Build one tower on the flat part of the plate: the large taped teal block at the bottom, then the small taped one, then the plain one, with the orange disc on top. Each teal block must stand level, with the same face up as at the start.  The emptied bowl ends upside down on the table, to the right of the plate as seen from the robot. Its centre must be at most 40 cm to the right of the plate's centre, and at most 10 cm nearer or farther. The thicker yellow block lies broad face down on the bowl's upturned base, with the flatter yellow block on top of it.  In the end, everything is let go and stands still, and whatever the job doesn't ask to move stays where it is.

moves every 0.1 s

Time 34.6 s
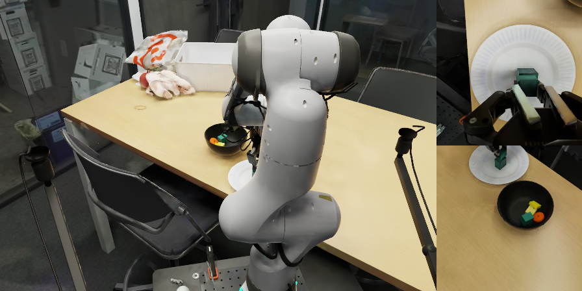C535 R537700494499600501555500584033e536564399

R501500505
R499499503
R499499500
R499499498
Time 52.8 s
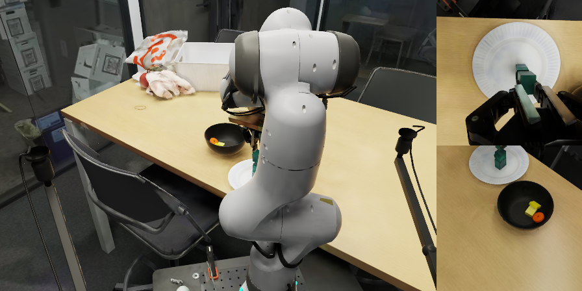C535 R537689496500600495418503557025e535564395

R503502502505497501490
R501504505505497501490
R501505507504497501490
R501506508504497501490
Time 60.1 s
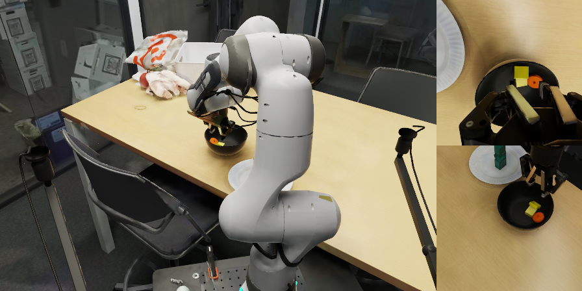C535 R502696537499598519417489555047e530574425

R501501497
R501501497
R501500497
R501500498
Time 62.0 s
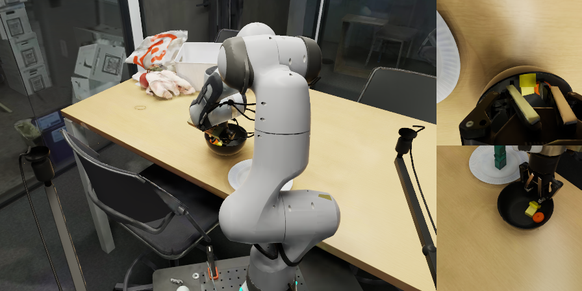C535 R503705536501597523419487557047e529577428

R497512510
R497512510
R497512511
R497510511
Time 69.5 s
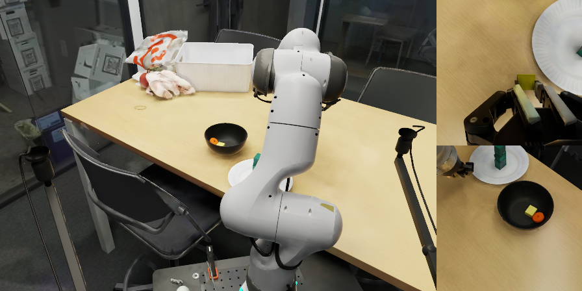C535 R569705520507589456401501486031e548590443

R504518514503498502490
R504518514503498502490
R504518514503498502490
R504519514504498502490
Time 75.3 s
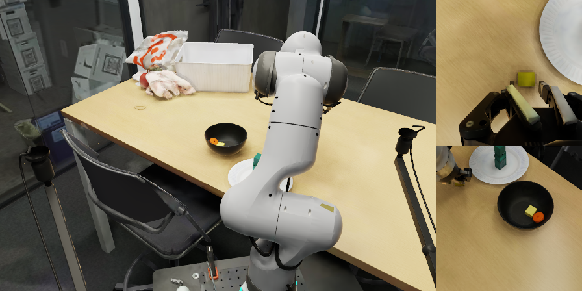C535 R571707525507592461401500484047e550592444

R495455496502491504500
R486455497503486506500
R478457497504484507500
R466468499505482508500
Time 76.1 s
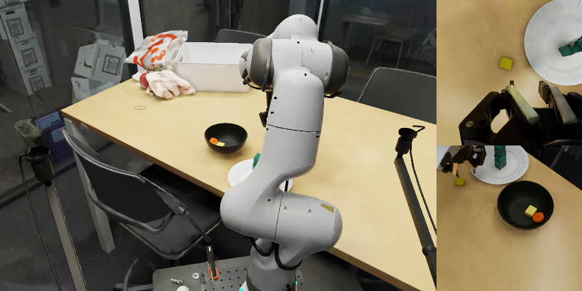C535 R556691529508596474410496457047e545581434

R463500507506485508500
R460500508506484508500
R457499509507482508500
R461498508506484508500
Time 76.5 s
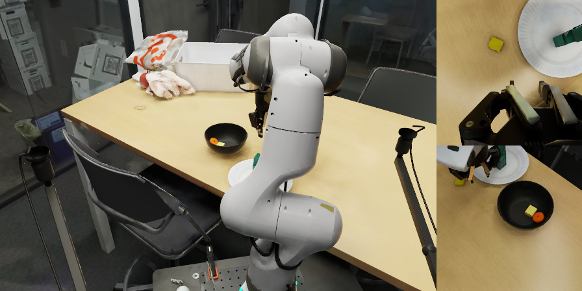C535 R545691532506598482418495443047e543580432

R458497509507483508500
R456497510507482508500
R462497509507484508500
R459497509507483508500
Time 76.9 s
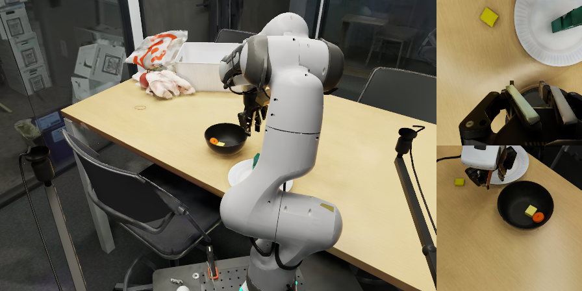C535 R533691536502599490428495431047e541578431

R457497510507482508500
R462497509506484507500
R459497510507484508500
R458497511507483508500
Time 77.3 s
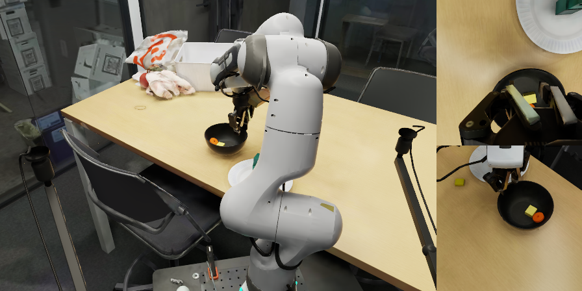C535 R521691539498600497440496420047e540578430

R462497511506484507500
R465499510506486507500
R469501510505487506500
R472503509505488506500
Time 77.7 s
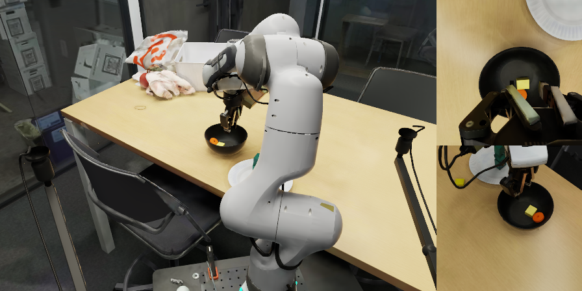C535 R512691541494600503451499413047e539578430

R476504509504490505500
R479504509503492505500
R484503508501494505500
R488506507501496504500
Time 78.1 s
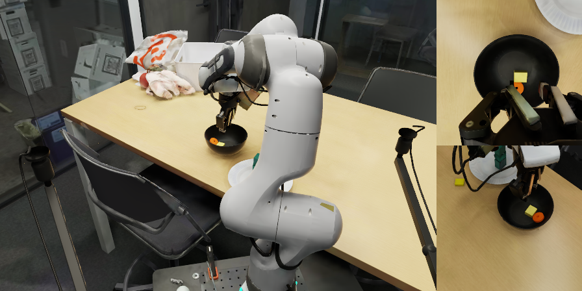C535 R507691542492600505457501410047e538578430

R491508507500497504500
R492511507500497504500
R492513507500498503500
R492513508500498503500
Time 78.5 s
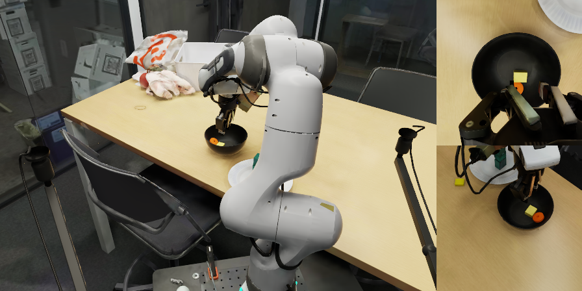C535 R506694541491599506457501410047e538578431

R493510508500498503500
R494507508500498503500
R495504508
R495503508
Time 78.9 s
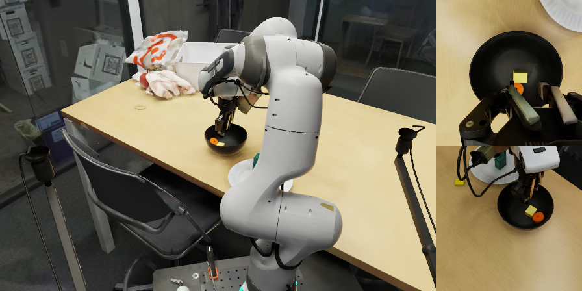C535 R506695542490599506457501410047e538579432

R495502507
R495503507
R496502507
R497502507
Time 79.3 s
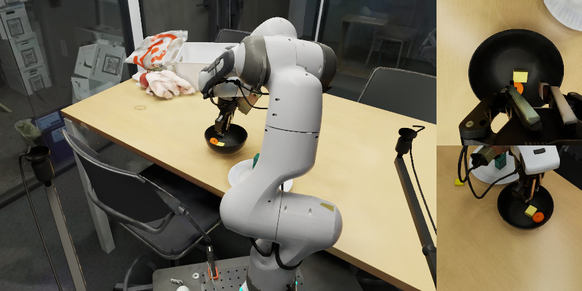C535 R505696542489599506459500409047e538579432

R498500506
R499500505
R500499503
hold
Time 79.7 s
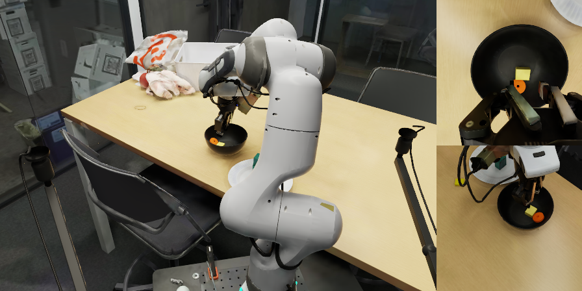C535 R505696544488599506459500409047e539580433

hold
R501499498
R501500497
R501500497
R501500497
R501500497
R501500497
R501499497
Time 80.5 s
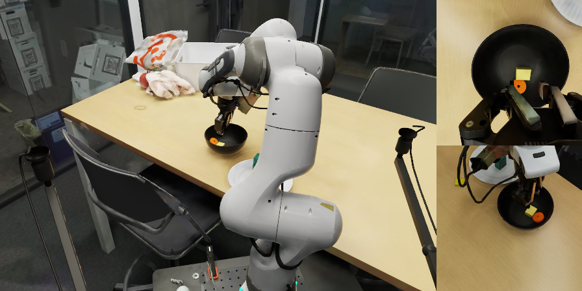C535 R505696544488599506459500409047e539580434

R500499498
R500499498
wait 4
R499505499500503499500
R498511499500505499500
R498517499500505499500
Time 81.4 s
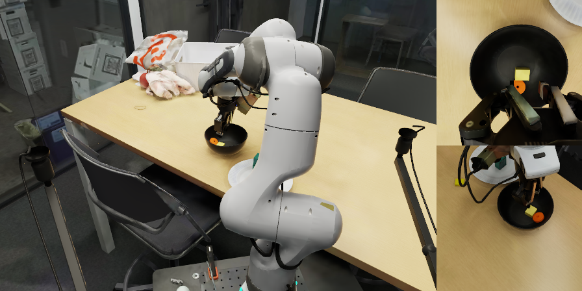C535 R504697543488599505458500409047e538581434

R498522500500504500500
R498526502
R498528505
R497528507502502500500
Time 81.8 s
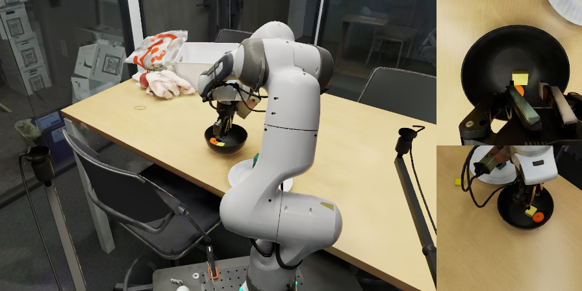C535 R504702542488599503456497410047e538582436

R497527507503501499500
R497522507503501499500
R498519508503501499500
R498516508504502499500
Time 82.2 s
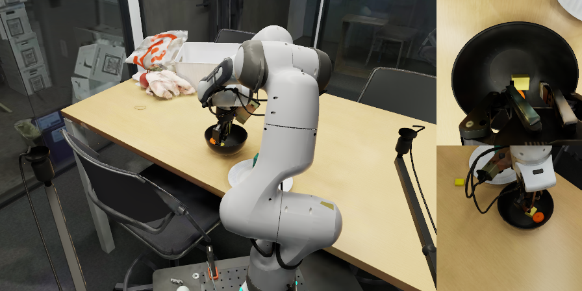C535 R503707542488599502457497410047e538584438

R499514508504502499500
R499513508504501499500
R499514507503501499500
R500514507503501499500
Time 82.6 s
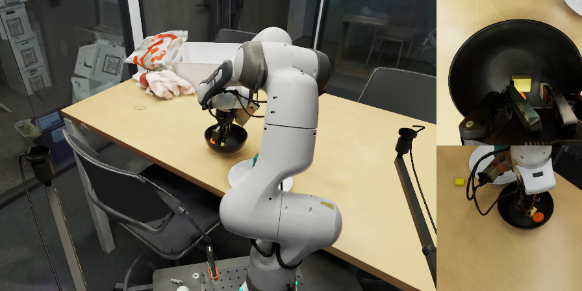C535 R503709542488599503456497410047e538585439

R499515507503501499500
R499513508503501499500
R499510508503501499500
R499508508504502499500
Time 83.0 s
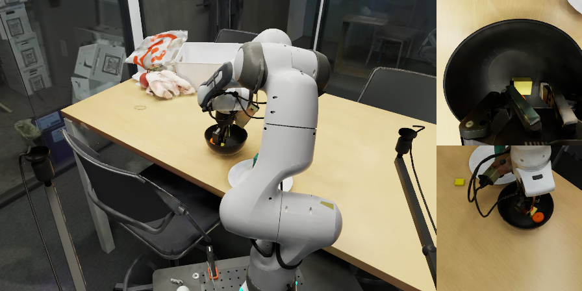C535 R503711542488599502457497410047e538586440

R500507509504502499500
R500506508504501499500
R500507507503501499500
R499506505
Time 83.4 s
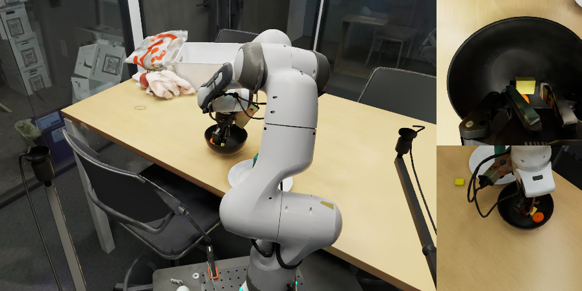C535 R503711543488599504456499410047e538586440

R499505503
R500503502
hold
hold
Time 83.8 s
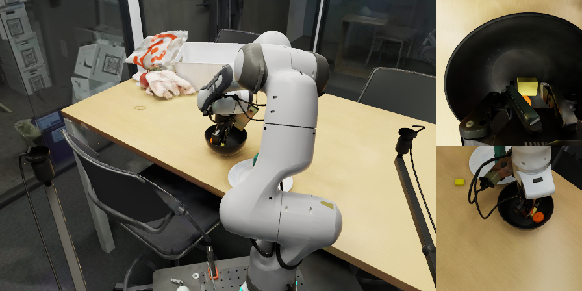C535 R502713544488599506455500411047e538587441

R501498500
R500498500
R500498500
R500498500
R500498500
R500498500
R500498500
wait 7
R500499499500500500460
R500499499500500500460
R500499499500500500460
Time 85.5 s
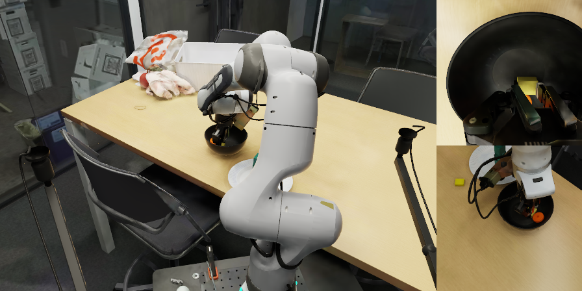C535 R503712544488599506455500411033e538587441

R500500499500500500466
R500500498500500500468
R500500498500500500468
R500500498500500500468
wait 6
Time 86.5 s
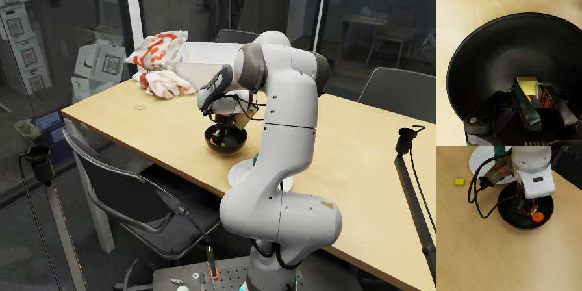C535 R503712544489599506455500411032e538587441

hold
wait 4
R501492501
R502484500
R504471499
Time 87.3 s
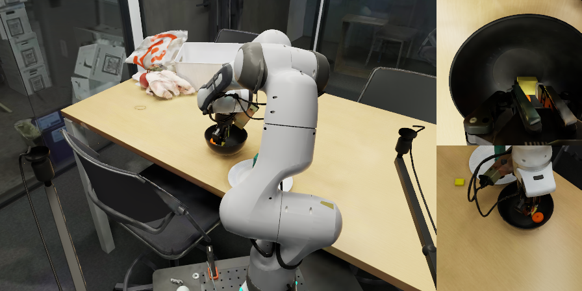C535 R503710545489599507455501410032e538586439

R505460496
R508453494
R510449493
R522456492
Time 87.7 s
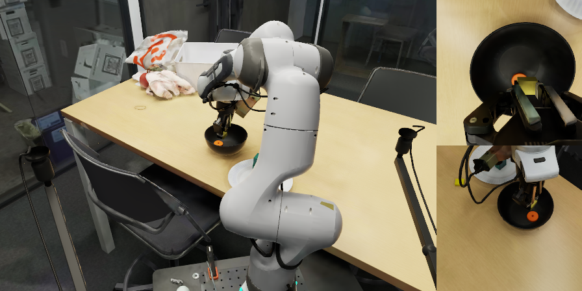C535 R505697545490599508454502411032e538581434

R532465492498498501490
R534477493497498502490
R539489493497498502490
R541496494498498502490
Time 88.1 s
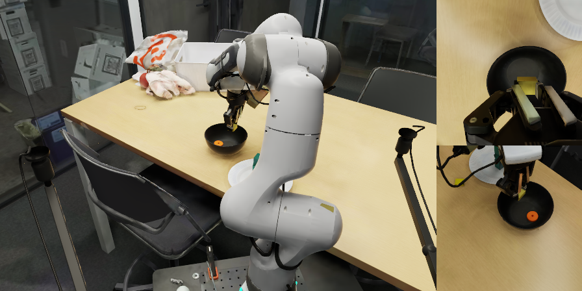C535 R516689544490599507453502412032e540577429

R544500494498498502490
R535500494498497502490
R536499495498497502490
R538498495499497502490
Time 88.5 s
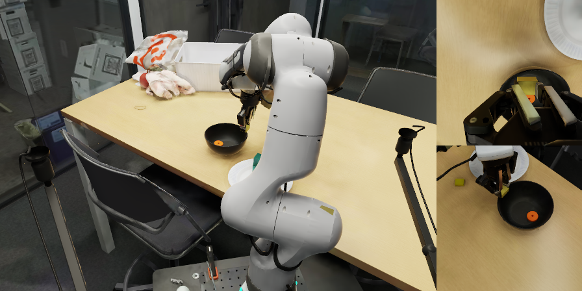C535 R528690543490599507453502412032e543577428

R543498495499498502490
R536498495499498502490
R538499495499498502490
R539499495499497502490
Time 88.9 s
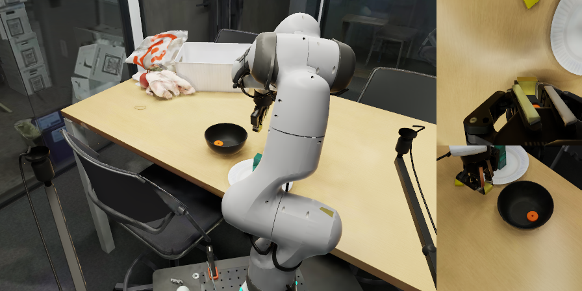C535 R540690542490599507453502412032e546576427

R543499495498497502490
R535499495498497502490
R533507497499498502490
R531515499499498502490
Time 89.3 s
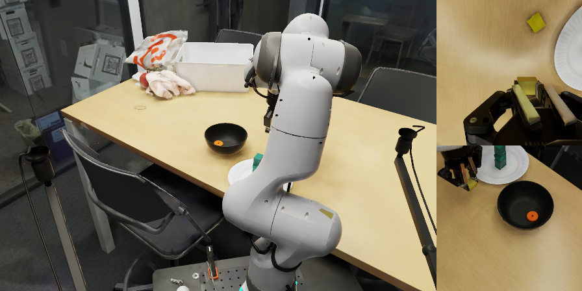C535 R552691541491599507453502412032e548577426

R533524500499497502490
R525535501499497503490
R516541504500497503490
R507541508501498503490
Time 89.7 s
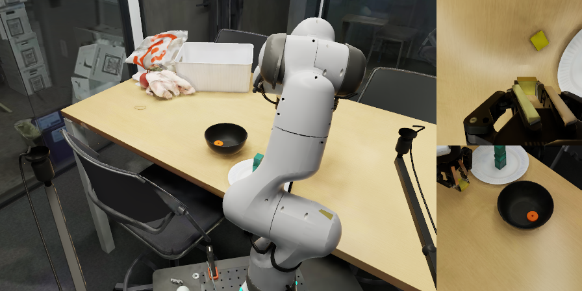C535 R559698538490599504453499412032e551578428

R502537509502498502490
R501527509502497502490
R502522509502497501490
R503519509502497501490
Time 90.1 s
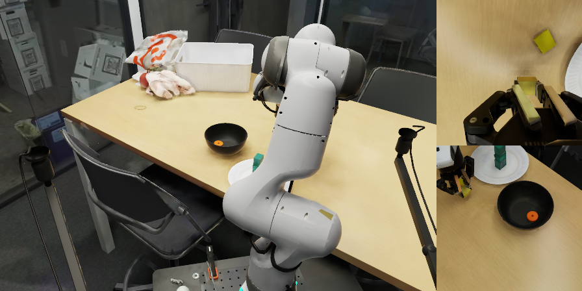C535 R558705538489599505453499412032e553581431

R504518509502497500490
R504516508
R504515508
R504514507
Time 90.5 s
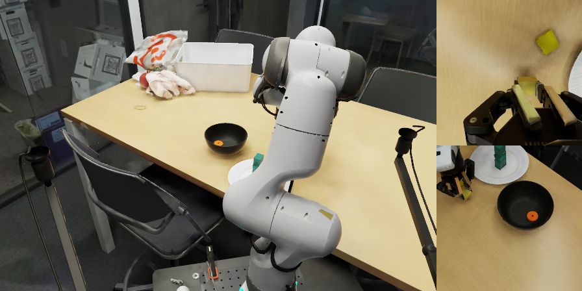C535 R558707539489599505453499412032e554582432

R504514508
R503514507
R503515508
R503515507
